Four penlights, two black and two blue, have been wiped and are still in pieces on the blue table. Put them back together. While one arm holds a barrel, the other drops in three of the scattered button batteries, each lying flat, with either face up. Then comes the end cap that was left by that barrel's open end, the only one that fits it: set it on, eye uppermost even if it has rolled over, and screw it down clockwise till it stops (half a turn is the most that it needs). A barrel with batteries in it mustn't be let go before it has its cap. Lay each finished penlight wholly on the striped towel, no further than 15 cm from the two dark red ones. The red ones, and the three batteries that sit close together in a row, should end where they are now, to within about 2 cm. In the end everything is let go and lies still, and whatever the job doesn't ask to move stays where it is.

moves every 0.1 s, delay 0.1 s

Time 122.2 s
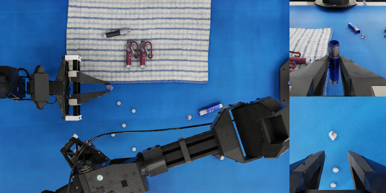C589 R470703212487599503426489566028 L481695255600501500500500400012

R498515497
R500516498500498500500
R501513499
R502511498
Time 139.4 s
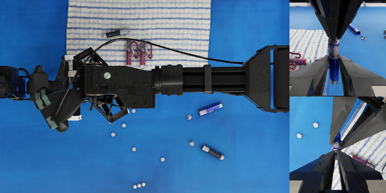C589 R479687254495600497451500587001 L481694255600500500500500400012

hold
hold
R499496500
R499492500
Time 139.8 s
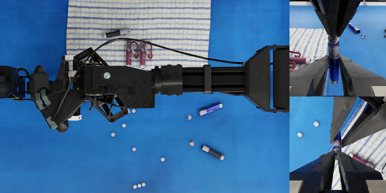C589 R479687254496600497450501587001 L481695255600501500500500400012

R499489500
R500488500
R499487500500500503499
R499487500500500505499
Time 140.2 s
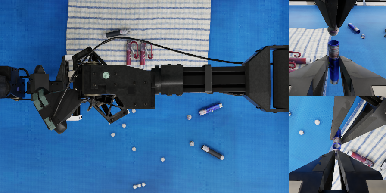C589 R479684254496600497450501587001 L481695255600501500500500400012

R499488500500500505499
R501488500500500504499
R502490500
R502490500
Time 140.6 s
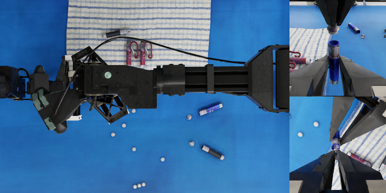C589 R478683254493600497450499587001 L481695255600501500500500400012

R502491500
R502490500
R501493500
R500497500
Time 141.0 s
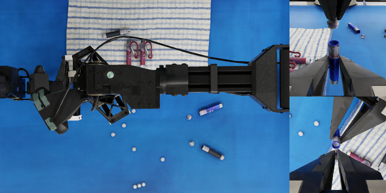C589 R478682254492600497450499587001 L481695255600501500500500400012

R501499500
hold
hold
hold
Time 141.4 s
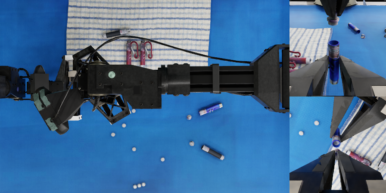C589 R479681254492600497450499587001 L481695255600501500500500400012

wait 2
R500501500
R500503500501500499499
R500504501
R500507501500500498499
R500508499
R500511500500500497499
R500513500500500497499
R500514500500500497499
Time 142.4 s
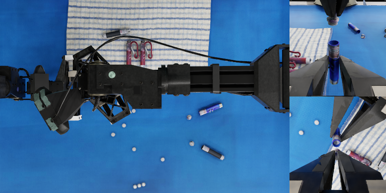C589 R479681254492600497450499587001 L481695255600501500500500400012

R499515500500500497500
R499518500500500496500
R499517500500500496499
R500517500500500496500
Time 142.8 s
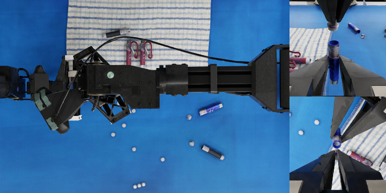C589 R479683254494600497450500587001 L481695255600501500500500400012

R499515500
R498515500
R498516500
R500518501500500496499
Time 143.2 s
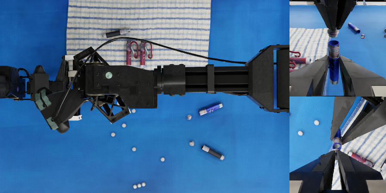C589 R479685254495600497450500587001 L481695255600501500500500400012

R501520500500500495499
R501519500500500496499
R500515500500500497499
R500513500
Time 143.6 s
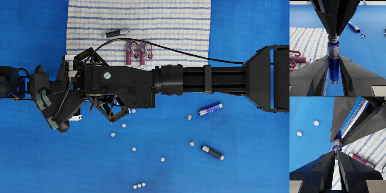C589 R479687254496600497450501586001 L481695255600501500500500400012

R500513501500500497500
R500513500
R501514500500500497500
R500500500500500500500
L500498500
L500498499
L500498500
R500504501499504503499
R500508500499508506500 L500498500
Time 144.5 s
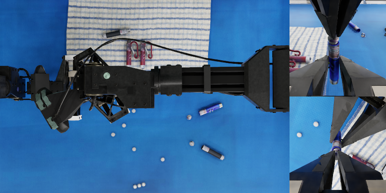C589 R479687254495600497450500587001 L481695255600501500500500400012

R502511501499516504500
R501511501499521502500
R501512501500523499500
R501512500500523498500
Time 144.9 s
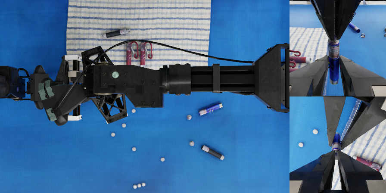C589 R478688255489599497468499595001 L481695255600501500500500400012

R502512500501523498500
R501512500501523498500
R502512499501523498500
R501511500501523498500
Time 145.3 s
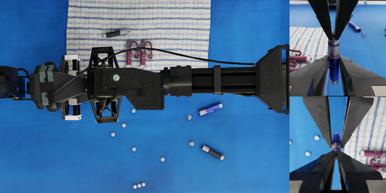C589 R478688255488599500497499600001 L481695255600501500500500400012

R502512499500522498500
R502512500500523498500
R502511500501523498500
R502511500501523498500
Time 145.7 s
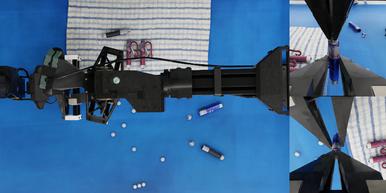C589 R478688255489599503527500596001 L481695255600501500500500400012

R502512500501522497500
R502512499501522497500
R502513500501523497500
R501513501501523497500
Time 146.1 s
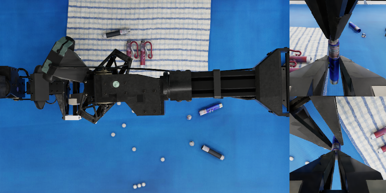C589 R479688255490599506554500584001 L481695255600501500500500400012

R501514500501523497500
R501513501501523497500
R502514500501522497500
R501514500501522497500
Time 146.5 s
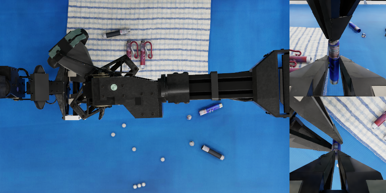C589 R479688256492599509576500565001 L481695255600501500500500400012

R502514500501523497500
R501514500501523497500
R502514501501523497500
R502514500501523497500
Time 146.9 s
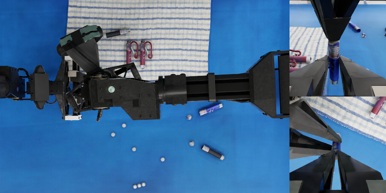C589 R479688256495599510592500540001 L481695255600501500500500400012

R502515500501523497500
R502515500501523497500
R502516500502523496500
R501515501502523496500
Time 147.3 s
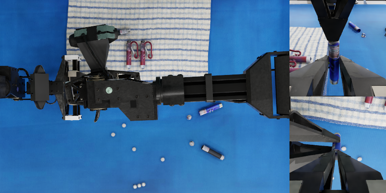C589 R479688256499599511599500512001 L481695255600501500500500400012

R502515500501523497500
R501514500501523497500
R501515500501524497500
R501513499501524497500
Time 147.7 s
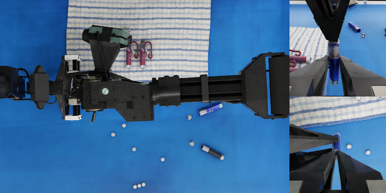C589 R479688256502599511598500482001 L481695255600501500500500400012

R502514500501524497500
R502515500501523497500
R501515500501523497500
R501515501500524497500
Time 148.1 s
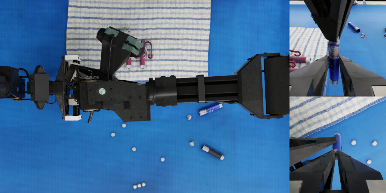C589 R480688256506599510589500455001 L481695255600501500500500400012

R502515500500524497500
R502514500500524497500
R500500500500500500499
R500500500500500500499
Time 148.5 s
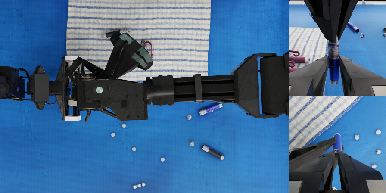C589 R480688255508599508575499434001 L481695255600501499499500400012

hold
R500502499500503500499
hold
hold
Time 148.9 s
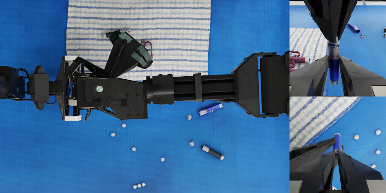C589 R480688255508599507576499435001 L481695255600501500500500400011

R500500499501501500528
R500499500501501500528
R500498500501501500521
R500497498 L499503501
R503488498 L499503500
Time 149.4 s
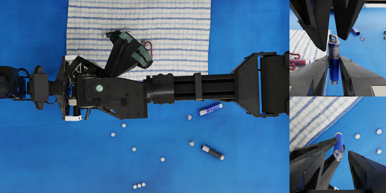C589 R479688255507599507575499434028 L481694255600500500500500400011

R504478497 L499504500
R517479493500495500500 L499503500
R529481490500489502500 L499502500
R538487487500485502500 L499503500
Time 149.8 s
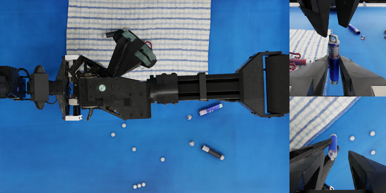C589 R483685255509599507576498436029 L481694255600500500500500400011

R527493488501489502500 L499503500
R528496487500489501500 L499501504500499506490
R534499488501487500500 L498501507501498511490
R540498488501485500500 L498499510501496514490
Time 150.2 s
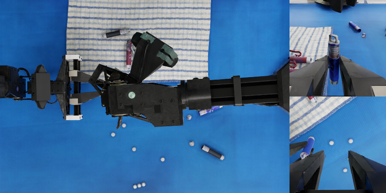C589 R494683252506600507585499447029 L481695256600504501501500400011

R528499489501490500500 L498499507500497509490
R528504489500489500500 L499499506500498510490
R533508491501487500500 L498499508500498512490
R539510488500485499500 L498499511500497514490
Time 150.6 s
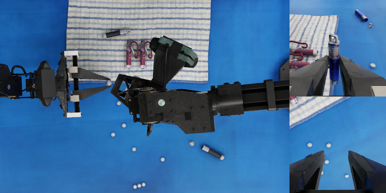C589 R505683249504600507591499459029 L481695258598518504504500400011

R526507490501489499500 L499499508500498509490
R525514490501489499500 L500499507500498509490
R529520491501487499500 L500499507500498511490
R535525489501484499500 L502497510500498512490
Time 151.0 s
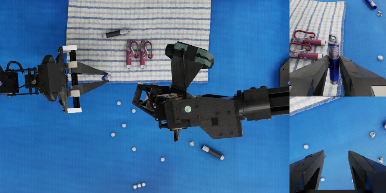C589 R515686247503600507596499472029 L480696261595532507507500400011

R524517492501489499500 L504496507501499508490
R524519492500489499500 L503498507500498508490
R528523493500487499500 L504497507500498510490
R534527490501484499500 L504497509500498512490
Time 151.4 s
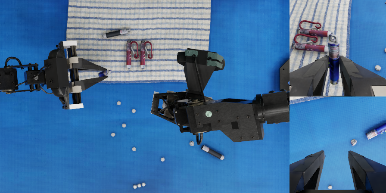C589 R524692244502600507599499486029 L479696264589545508509501400011

R524520492501489499500 L504496507500499508490
R525520492501489498500 L504497507500499508490
R529524492501487498500 L504497506499499510490
R534527490501484498500 L505497508499498512490
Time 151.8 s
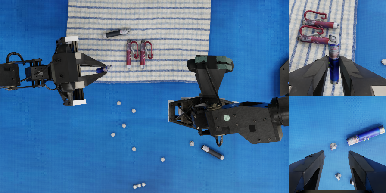C589 R533698242500600507600500500029 L478697267582556510511501401011

R524520493501489499500 L505496506499498507490
R514512497501486498500 L504498507499498510490
R506507500501481498500 L504499509499498514490
R504505500501477498500 L504500511498498519490
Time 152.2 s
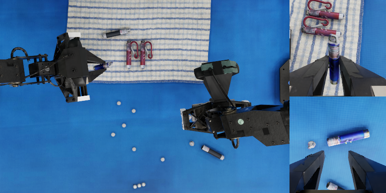C589 R540703240499600506599500517029 L478699269572568510513501401011

R504505500500477498500 L504500511497497520490
R504505500500477498500 L504502510496497520490
R504505501501478497500 L504504509496497521490
R503506502501478498500 L504505509496498521490
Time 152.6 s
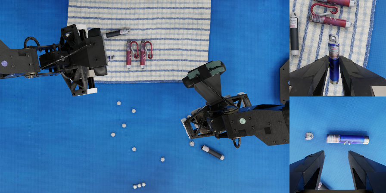C589 R540703240498600505589500545029 L477700272553584509516501401011

R503506502501478498500 L503506509497498521490
R503506502501478497500 L502505509496498521490
R503505502501478497500 L502505508496498522490
R503505502500478497500 L503504509496498521490
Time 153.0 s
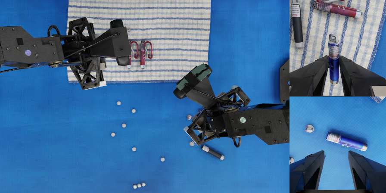C589 R540703240497600504573499568029 L476703275529596506518500402011

R503505501500478498500 L503505507496499521490
R503505502501479498500 L504506506496499518490
R503505501501479497500 L503507507497498515490
R503505502501480497500 L504509506498499508490
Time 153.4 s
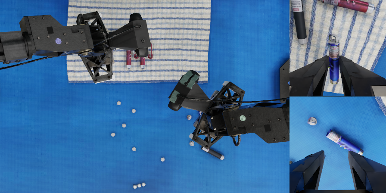C589 R540703240497600503552499586029 L475706277504600500521499402011

R503505501500482497500 L504510504499500503490
R501505501500486498500 L505509502
R502505502501492498500 L506504502
R501505502501493498500 L504505501
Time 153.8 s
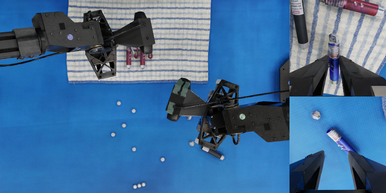C589 R541703240498600502533499594029 L475709279499600499521499402011

R501504501501491498500 L504506501
R501504501501490498500 L504507500
R501504502501490498500 L503508500
R501505501501492498500 L502507500
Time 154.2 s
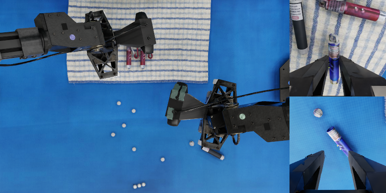C589 R541703240498600502522498597029 L476711279499600499521499402011

R501505501501488498500 L501504500
R500504500500482498500 L500502500
R501505501501479497500
R501504501501479497500
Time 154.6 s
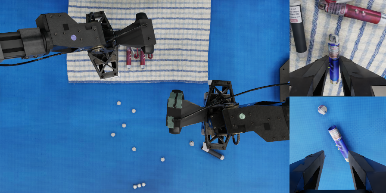C589 R541703240498600502504498600029 L476712279500600499521499402011

R500504501501479497500
R499504500501478498500
R498505501501478498500
R499505500501478497500
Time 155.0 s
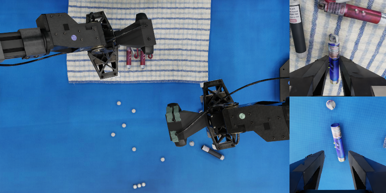C589 R542703240499600502477498597029 L476713279499600499521499402011

R499505500501486497500
R499505501501494498500
R498505500
R499505500
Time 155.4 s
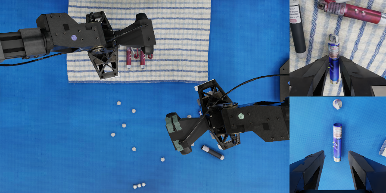C589 R542703240499600502462498593029 L476713279499600499521499402011

R499505500
R499506501
R498504500
R498502500
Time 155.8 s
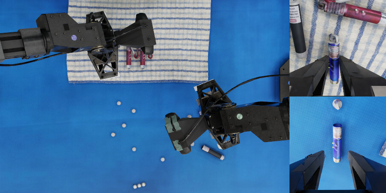C589 R542704240500600502462498592029 L476713279499600499521499402011

hold
L502499500
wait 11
R500512499499501500500 L499500500500500501514
R501523499499502500500 L500499501501500500513
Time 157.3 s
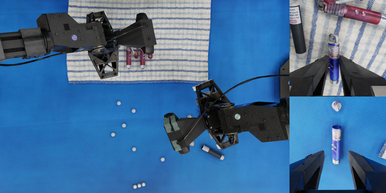C589 R541705240500600502462498592029 L476713279499600499521499402012

R503527501 L500500500500499500510
R507525502
R507516502 L500488499
R507509502 L500477499
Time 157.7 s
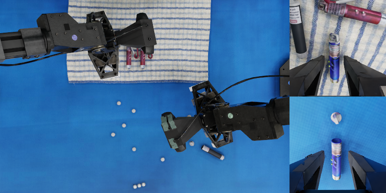C589 R540712240499600501462499593029 L476712279499600499521499402023

R507504501 L503472489501496500506
R507504502 L507470481501491498506
R507504502 L509481468501488498500
R507504501 L511489460501487498500
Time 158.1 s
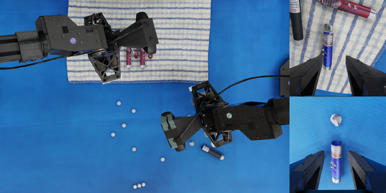C589 R540713240499600501462499593029 L477706275497600499529500404028

R506503501 L510495465500488498500
R504501500 L510497464500488498500
R502500500 L509500464500486499500
L509502466500488500500
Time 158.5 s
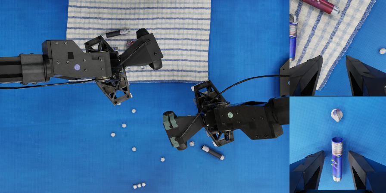C589 R541713240501600502463499593029 L480705263499600499546500411028

L509505464500488500500
L507506466500487500500
L507506469500488500500
L505504480500493500500
